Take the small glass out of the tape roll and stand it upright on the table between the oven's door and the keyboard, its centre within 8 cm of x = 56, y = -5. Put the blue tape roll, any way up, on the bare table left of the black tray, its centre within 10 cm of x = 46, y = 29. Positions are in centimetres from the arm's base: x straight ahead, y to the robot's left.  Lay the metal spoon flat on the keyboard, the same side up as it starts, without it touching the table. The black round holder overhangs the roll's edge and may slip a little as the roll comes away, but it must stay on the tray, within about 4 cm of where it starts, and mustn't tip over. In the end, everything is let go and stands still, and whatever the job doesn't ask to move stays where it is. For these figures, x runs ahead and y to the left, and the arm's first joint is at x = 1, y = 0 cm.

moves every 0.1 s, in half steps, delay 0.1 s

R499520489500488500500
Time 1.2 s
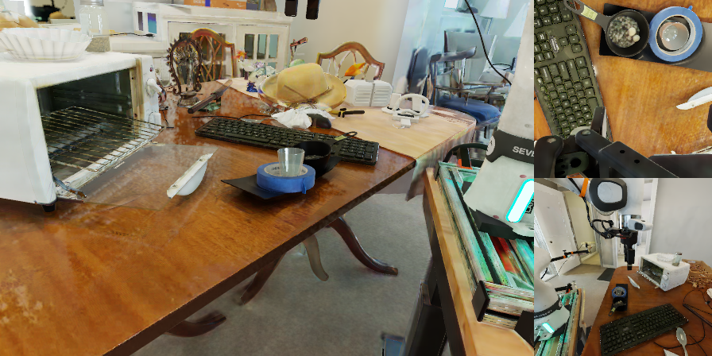C526 R515506429498600494449494414085e623410386

R499538479498474499500
R498568462498456501500
R497590451496442501500
R497604443495434503495
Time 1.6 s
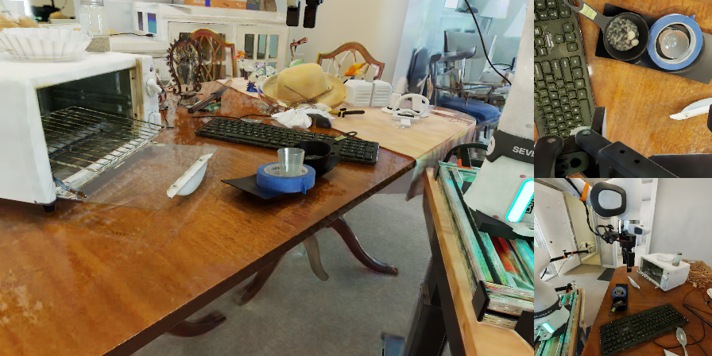C526 R515512425499600494461494408085e622410387

R498610439493430502495
R498610439493428502494
R496608439491428504500
R495604441491428504500
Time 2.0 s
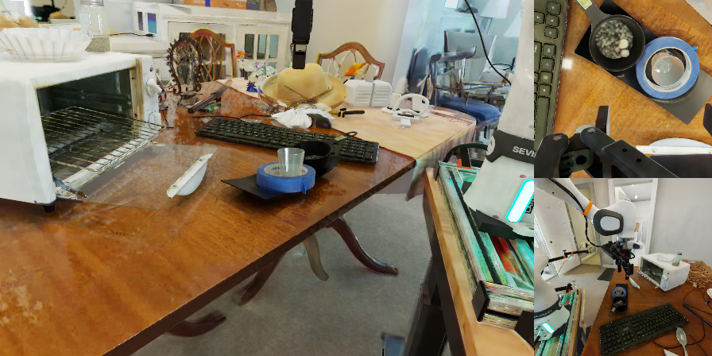C526 R515528417502600492495493400079e616409389

R495602443491430504500
R494586453493442502500
R493570463495454503500
R493542479495470503500
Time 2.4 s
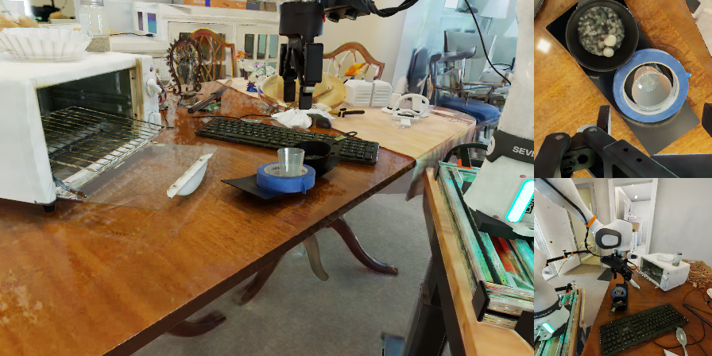C526 R515542408505599491528490405078e607409392

R494520490495484503500
R495504496497492503500
R496496501
R494494498
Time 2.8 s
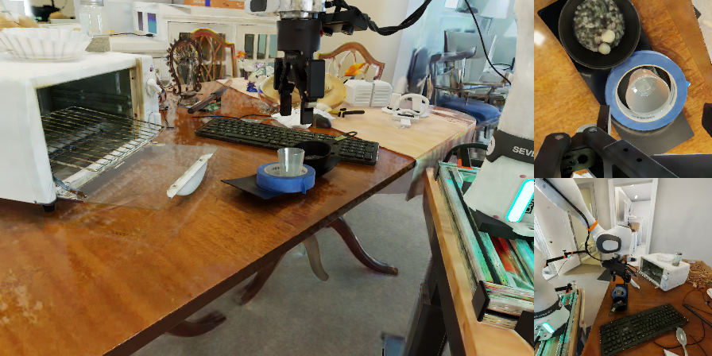C526 R515547406506599490537489408078e603409392

R496496499
R496496499
R499496498
R499496498
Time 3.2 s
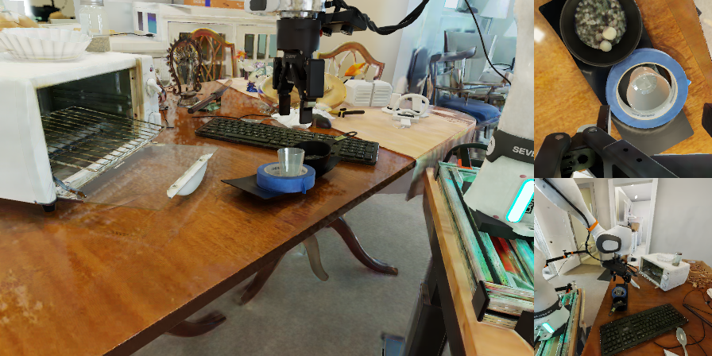C526 R514547406505599490538489408078e603409392

R501496498
hold
hold
hold
hold
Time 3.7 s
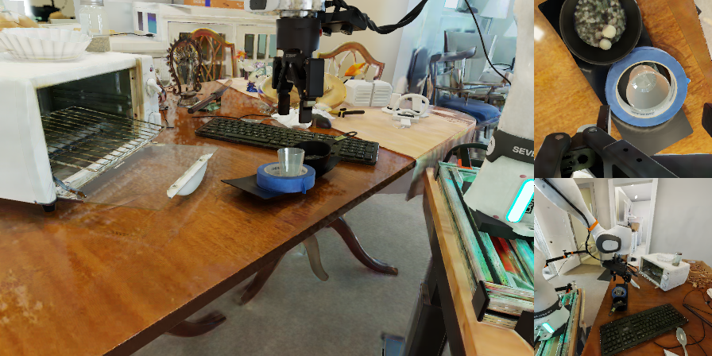C526 R514546406504599489538489408078e603409392

hold
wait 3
R503526497499500498495
R502550492499500498495
R499576489499500498494
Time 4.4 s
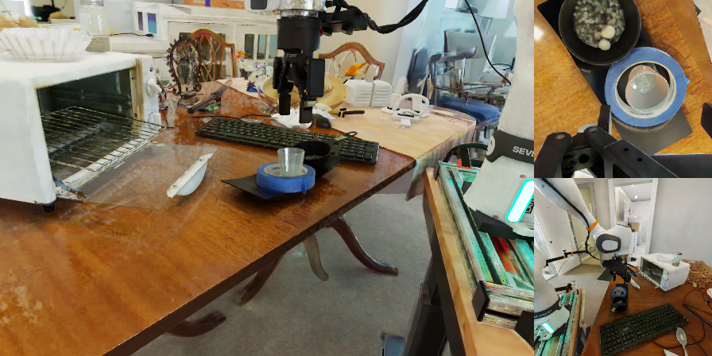C526 R515547406504599489538488408075e603409392

R495596488
R494592492
R493582496499500496500
R490564497
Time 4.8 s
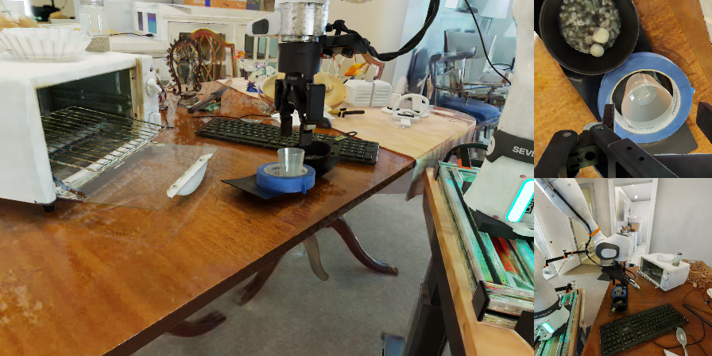C526 R516557404504599488537487408070e596410393

R490552499
R485536500
R485524500
R484516500
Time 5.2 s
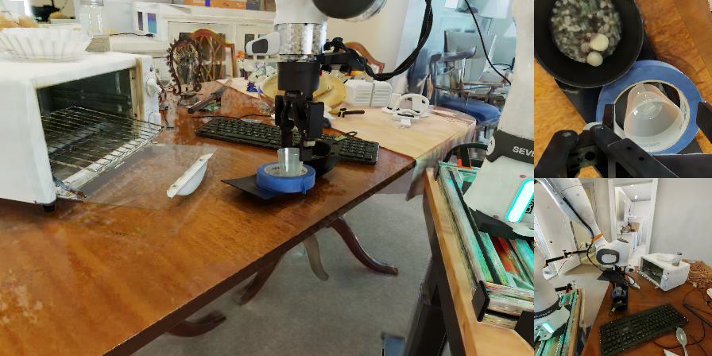C526 R517563404506599488537486408070e590412394

R484512500
R484512500
R484512500
R486512498501498498460
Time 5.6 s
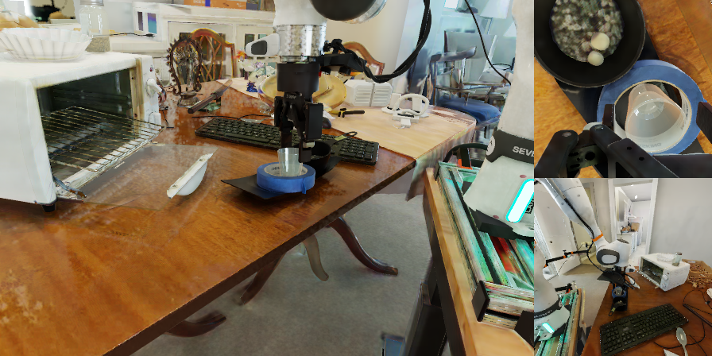C526 R516563404505599488537487408070e589412394

R490510499501498498460
R494506500501500498460
R498502501500500500460
R502500501500500500460
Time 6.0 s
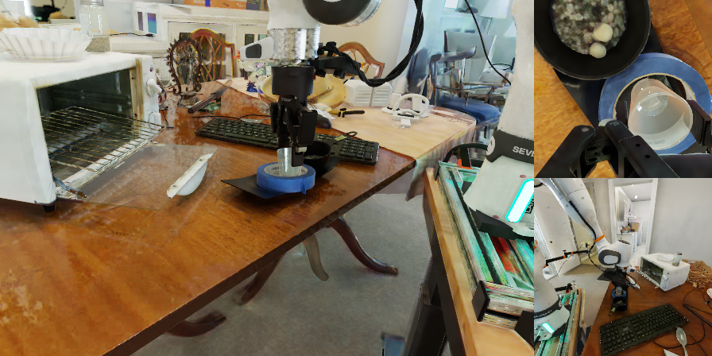C526 R514565404506599488537487408051e586413394

R506500502500500500460
R506500502500500500460
R506500502
R506500502
R506500500
R506500502
R503474503
R502448507
R497420512506500502490
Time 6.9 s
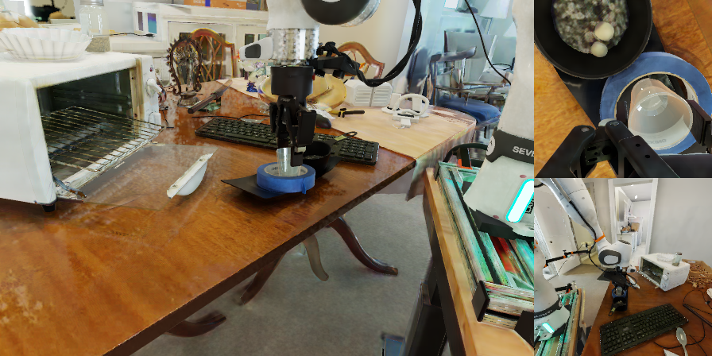C526 R514565404506599488537487408051e587413394

R493396517511500505490
R488392520518500509490
R488398522524502511490
R496426514521502508490
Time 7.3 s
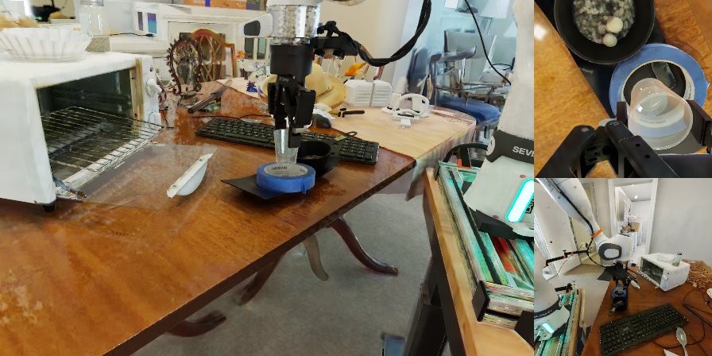C526 R511555406503600492539492408051e594411393

R506454508514504504490
R514472504508504500490
R513482506504504499490
R511484507
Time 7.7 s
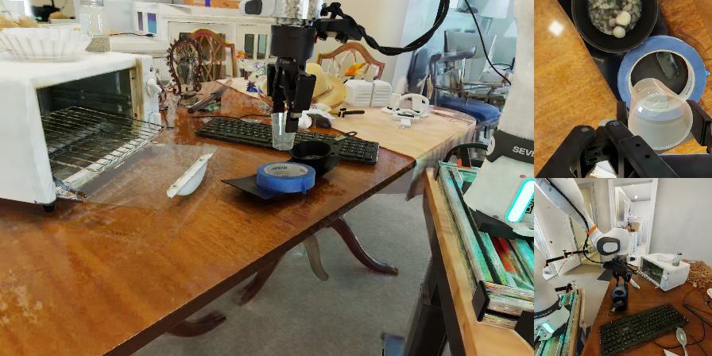C526 R510549407500600498539498408051e600410392

R509482506
R507484504
R506486502
R504492499
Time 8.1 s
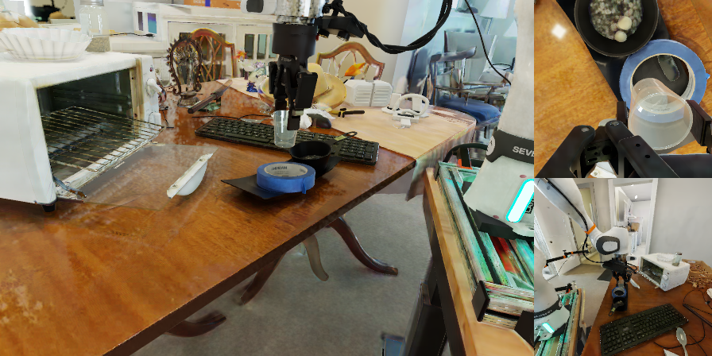C526 R511548407500600499538499407051e602409392

R502496499
hold
hold
R498504499
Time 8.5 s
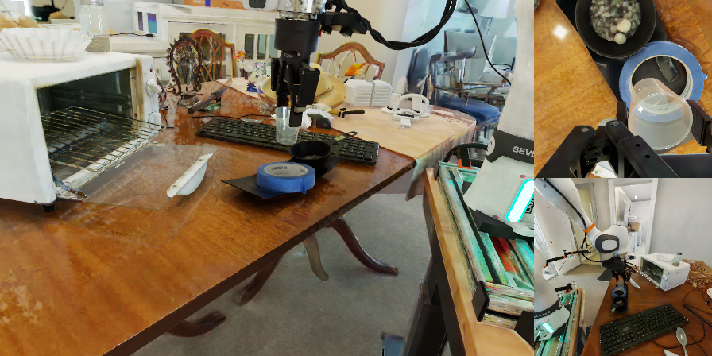C526 R512547408500600499537499407051e603409392

R498504499
R498504499
R498504499
R498504499
R498504499
R498504499
R480506521500498500490
R461508543500496500490
R433510577500492500490
R409512606500490500490
R396518623501490498490
R391522628501490498490
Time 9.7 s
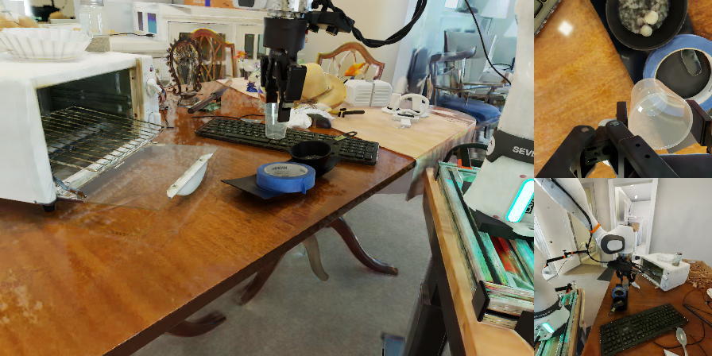C526 R505547416499600500539500408051e597410394

R389526625499488496490
R389528619499488498490
R403548596497490497490
R419566575495492496490
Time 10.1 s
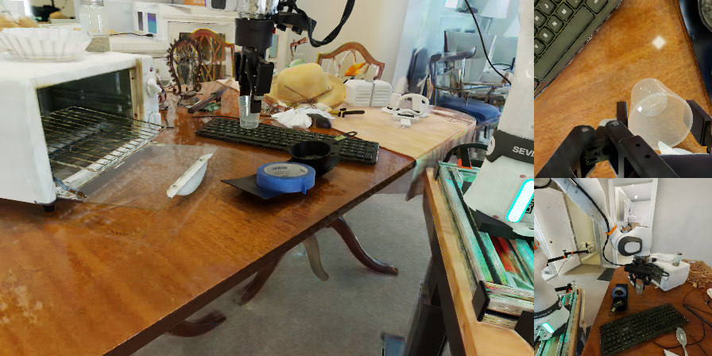C526 R492549435499600502543502410051e582415399

R444586547495494496490
R460596526494496498490
R469582514
R473564507
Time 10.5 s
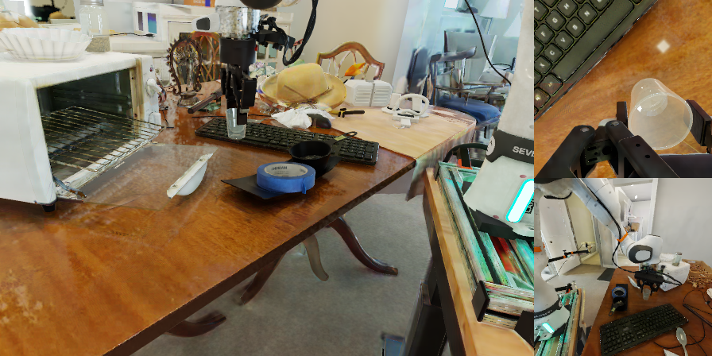C526 R486560442502600501545500411051e570421403

R476546506
R476532504496500505490
R478520504496500505490
R481512503496500505490
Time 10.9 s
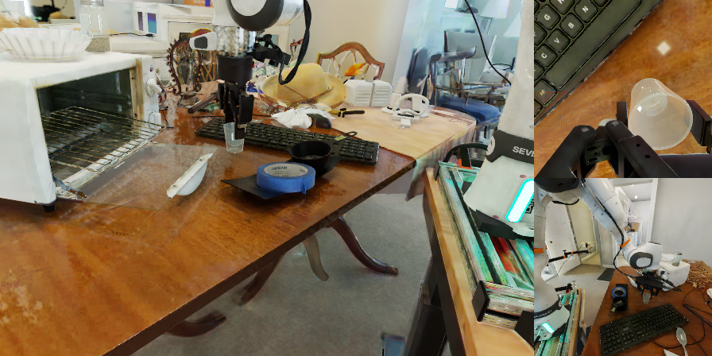C526 R485567442503600501545500411051e565425404

R481508503496500505490
R483506502496500505490
R483506502496500505521
R483506502496500505521
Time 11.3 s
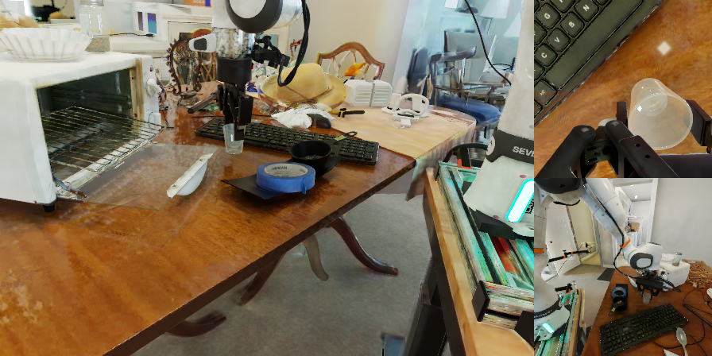C526 R485567443503600501545500411051e564425404

R485506502496498505521
R491506502499498504513
R496506501
R500504500
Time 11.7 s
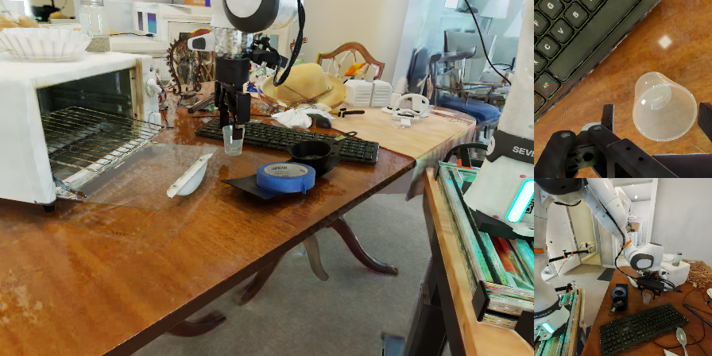C526 R483567443500600500546500411072e564426405

hold
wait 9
R502466501
R502436501
R506400508
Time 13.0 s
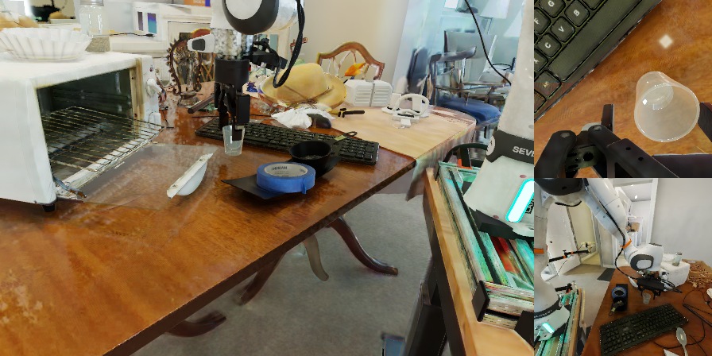C526 R482567443499600500546500411072e564425405

R515376514
R534394559499498496493
R553424602499494496493
R567466641502490494489
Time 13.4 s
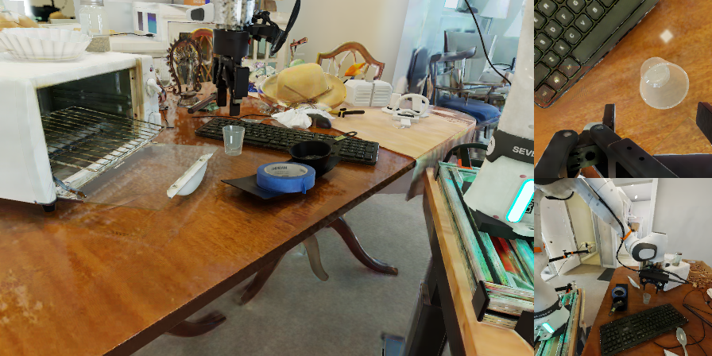C526 R482553447498600500546501411067e571421404

R574498661502490494494
R572516663500490494490
R562522660498490493494
R554526658498488493490
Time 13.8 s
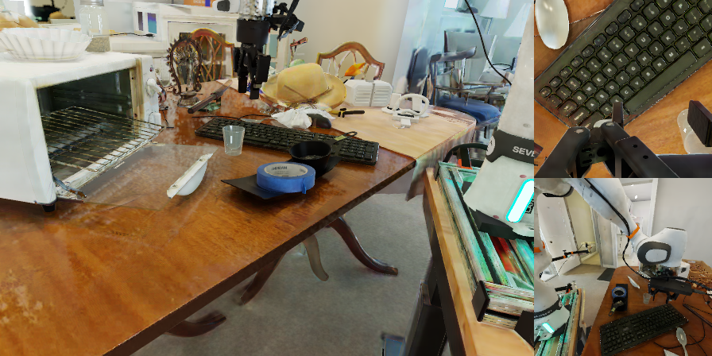C526 R492550471498600501550502413055e574421410

R548526658497488495494
R544526657497488495490
R543526655497490495494
R535524632497492495493
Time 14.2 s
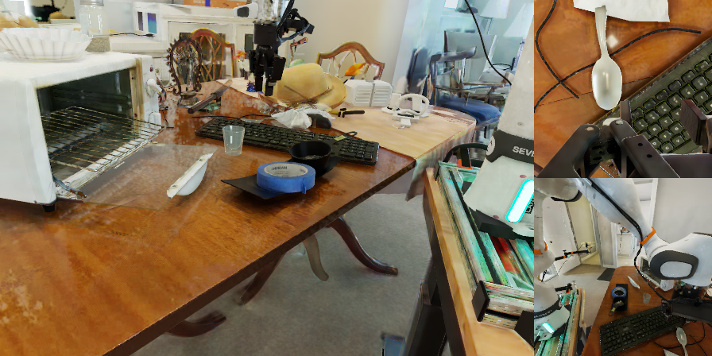C526 R501553495498600501555502416043e572425419

R527522607497494497500
R510516563495496496500
R500512531495496496500
R492506508497498497500
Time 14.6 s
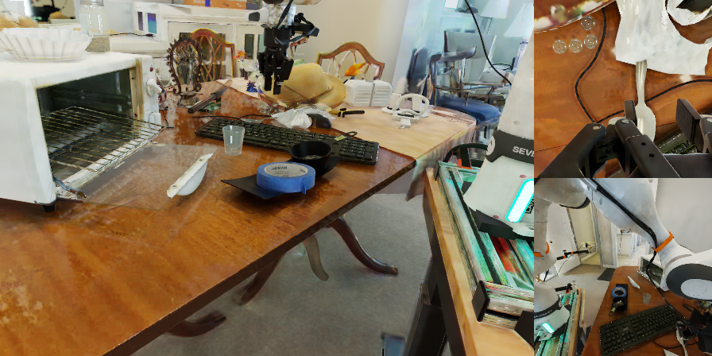C526 R507555510499600501557502418038e570431427

R490504499
R495504496
R497504497
R499504498
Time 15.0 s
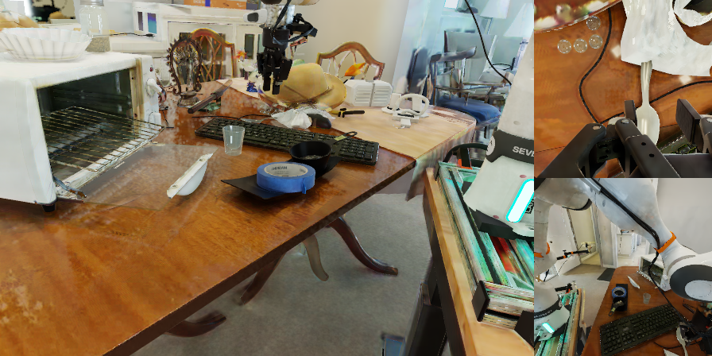C526 R506555511499600501558501418038e570432427

hold
hold
hold
hold
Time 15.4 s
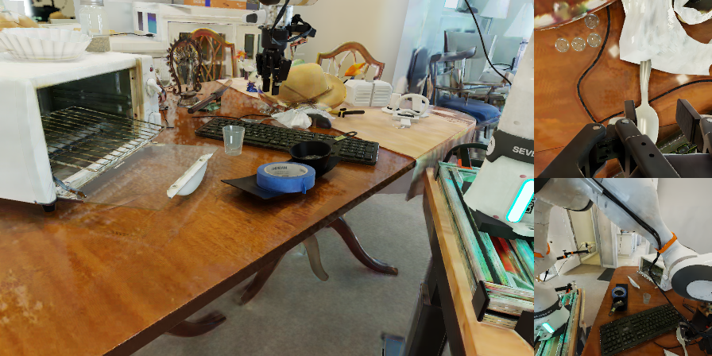C526 R506556511500600500558500419038e569432428

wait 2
R502526501500500500500
R502552501500498500500
R502580501501496498493
R499600504502494501493
R495578505501494502495
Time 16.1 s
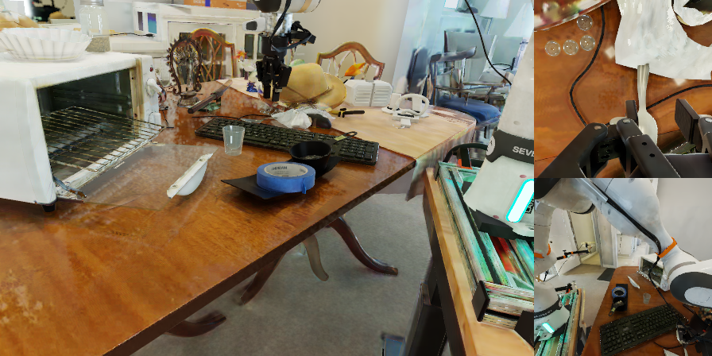C526 R506560510501600499558498418036e568434429

R492562506503496503500
R492542508503496505500
R489532509503496505500
R492532508503496505500
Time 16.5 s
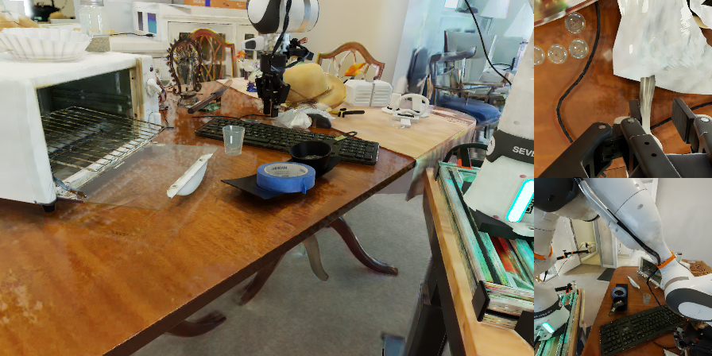C526 R507572510503600499559497419031e564440432

R492524508503498505500
R492516508503498505500
R494508509503498505500
R492502508503498505500
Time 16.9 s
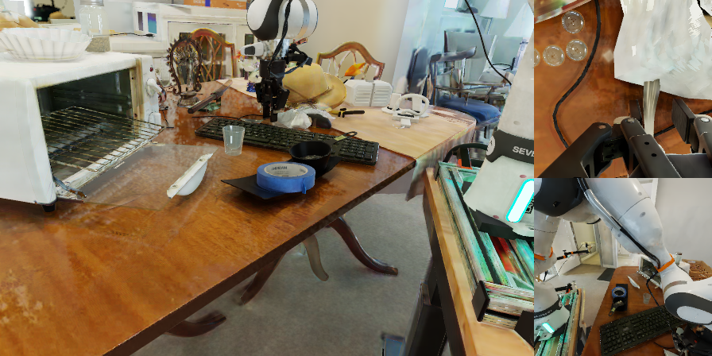C526 R507575510503600499559497420031e563441433

R494500507503498505500
R494502507
R496502505501498504469
R499502502501498502469
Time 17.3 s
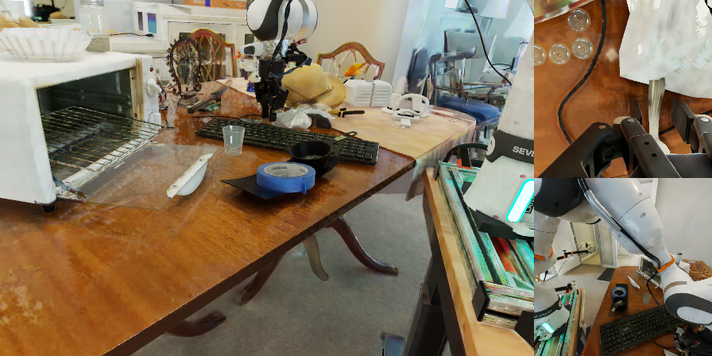C526 R506575511501600500560499420029e563441433

R502502501499498502473
R501502498500500500482
R501502496500500500489
R501502496500500500489
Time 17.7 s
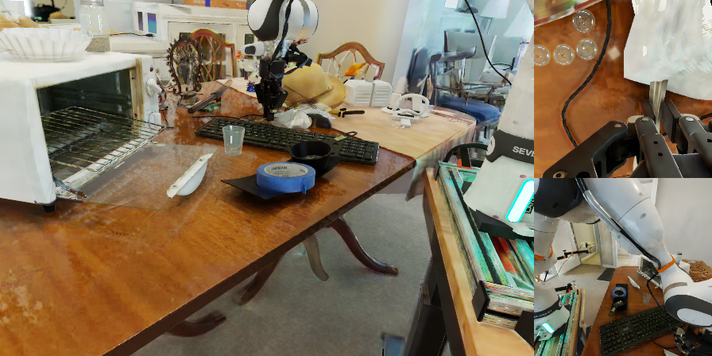C526 R506575511500600500560500420012e564442434

R501502496500500500489
R503502497
R503502497
R503502497
R503502497
R503482497494500509490
R503464497485500517490
R482456481485500519490
R465448468488500515490
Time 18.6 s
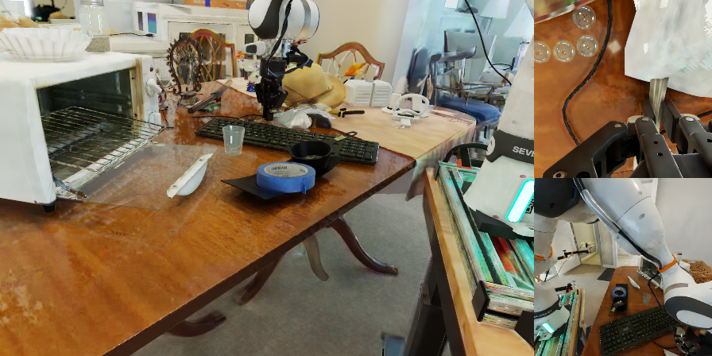C526 R505575511497600498560500420012e564441435

R446448448492500508490
R431452434493498504490
R437460435
R447460442497502497490
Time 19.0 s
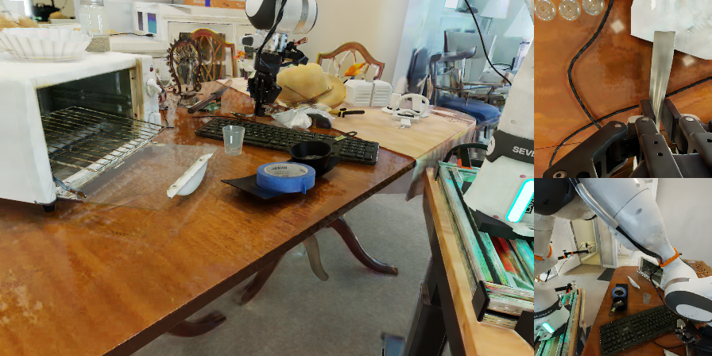C526 R497571506490599494561501421012e566440434

R460460456500504494490
R470460465500504492490
R480460476501504490490
R488462484503504490490
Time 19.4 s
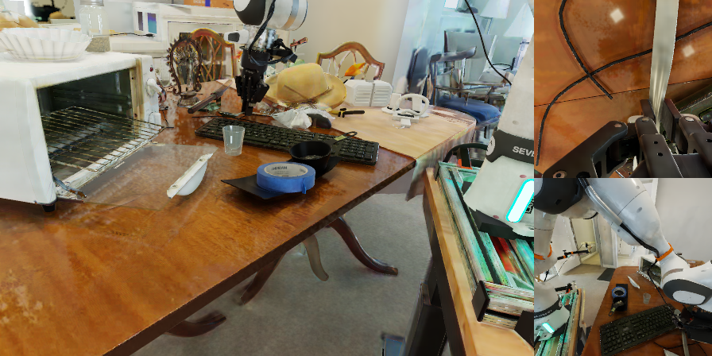C526 R489569499489599493561501421012e564439431

R495452495509504482490
R501442498513502475490
R502446501512502478490
R501456502509504484490
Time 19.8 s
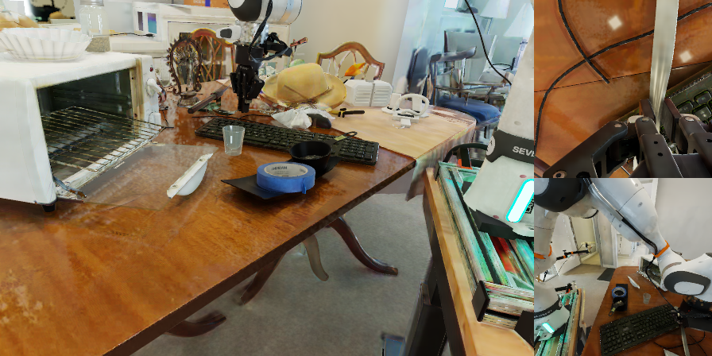C526 R487565496495600497561501421012e563438428

R507466506505504489490
R513474512503504490490
R515478512503504490490
R513478512502504492490
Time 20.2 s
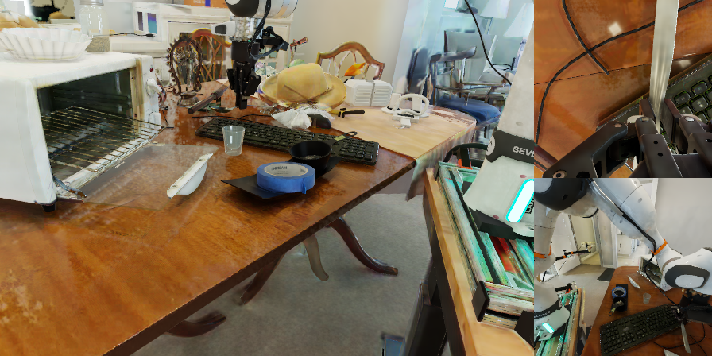C526 R486563496497600498561500421012e562437426

R506478508504502495490
R501484502
R499490498
R499498496
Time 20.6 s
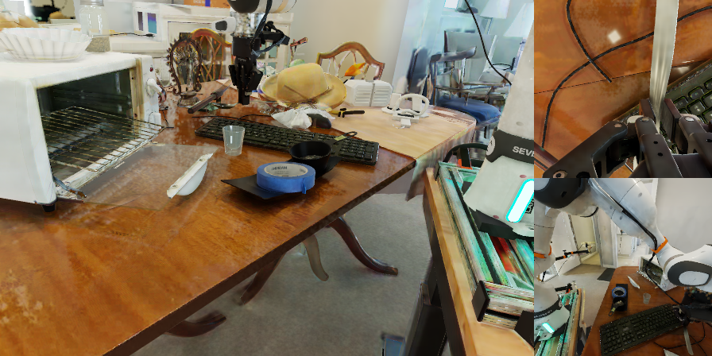C526 R487561497500600500560500420012e562436425

hold
R502504501
R504504501
R504504501
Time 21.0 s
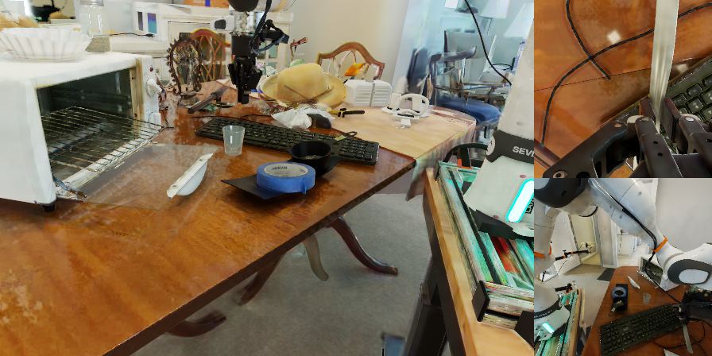C526 R487560497500600500560500420012e562436425

R502504501
R501504498
R501504498
hold
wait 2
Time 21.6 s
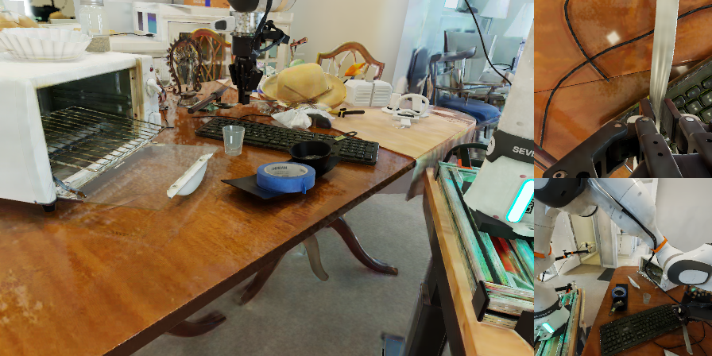C526 R487560497501600500560499420012e562436425

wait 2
R508500488500516500490
R516500471500534500490
R527500453500554500490
R536496437502566501490
R542490429501574502490
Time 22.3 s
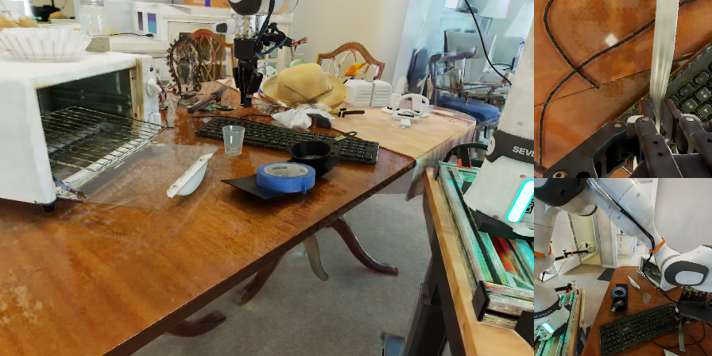C526 R489562494502600500546499411012e563435423

R546486423501578504490
R548484422499580504490
R550484422499580504490
R548488424498580506490
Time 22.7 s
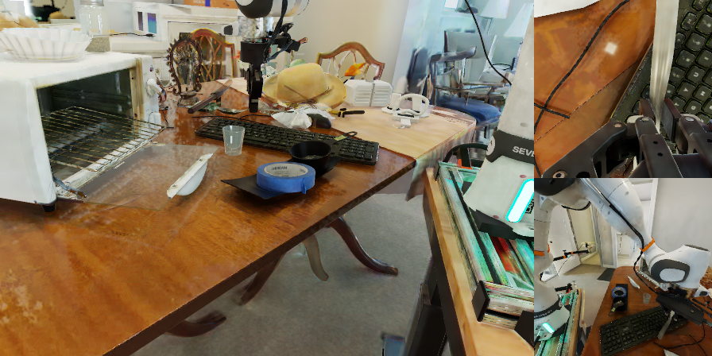C526 R495562484503600500511500401012e565429417

R545490425500580506490
R540508436500562506490
R534524445499544504490
R523532463499526504490
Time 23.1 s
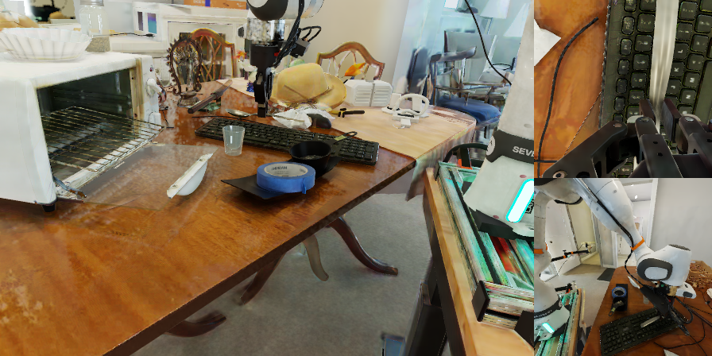C526 R501563475502600500478501403012e568425412

R514532479499516504490
R505528491499510504490
R498526499499508504490
R493520502499506504490
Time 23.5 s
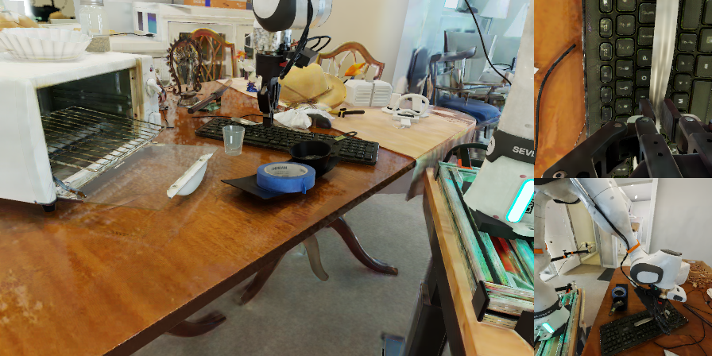C526 R504568471502600500471501404012e568425411

R491516502499506504490
R491510502499504504490
R491506502
R491504502499504504523
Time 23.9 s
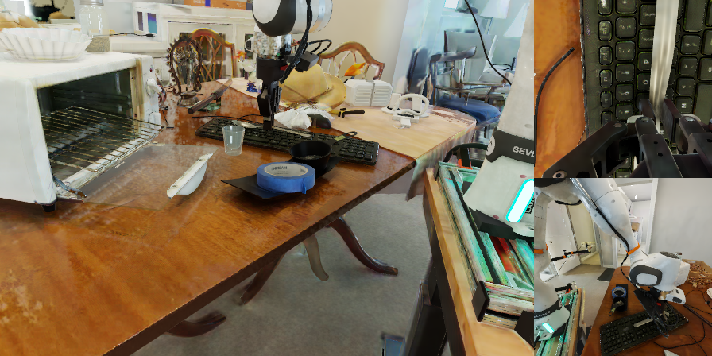C526 R505570471502600500470501404012e567425412

R491504502499504504523
R491504502499502502522
R494504500499502502513
R496504501
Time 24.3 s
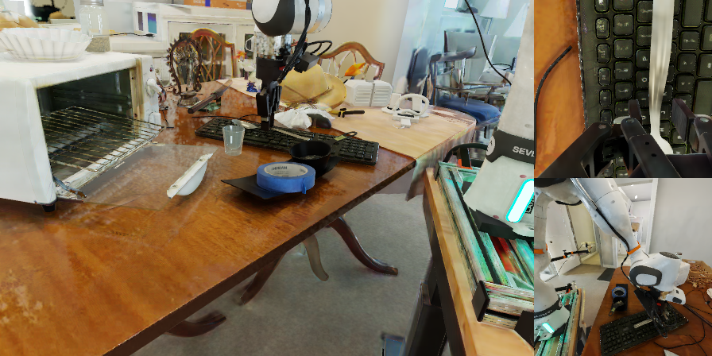C526 R504570471500600500469500405033e567426412

R498502501
hold
hold
hold
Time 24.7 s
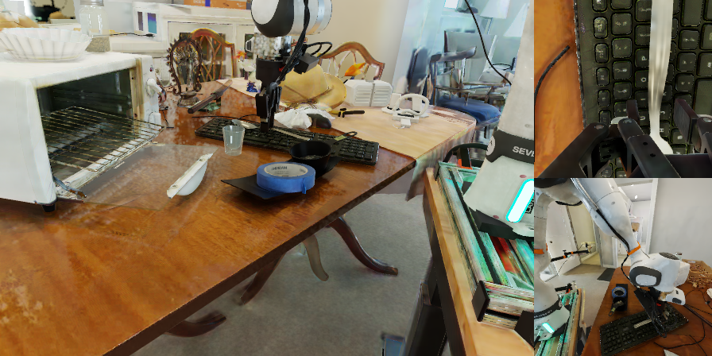C526 R504570471500600500468500405035e567426412

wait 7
R500466500
R500434500
R505400474499496498500
R515374446497492497500
R525390393495484496500
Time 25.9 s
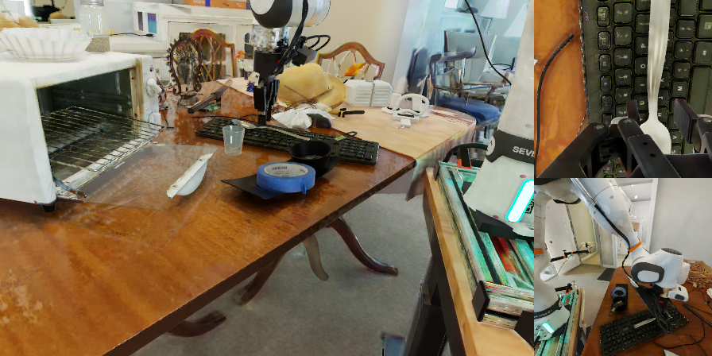C526 R502564471499600500470499405035e570424410

R537418350495478496500
R549454319495474495500
R555478304493472494500
R556486302493472494505
